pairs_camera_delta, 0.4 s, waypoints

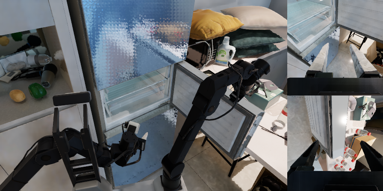R 447 0 942, 30 32 90, 71 -70 1, 100. L -15 169 918, 37 -36 86, 92 25 -29, 51. Camera 709, 0 -77 -63

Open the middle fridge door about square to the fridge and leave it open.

done
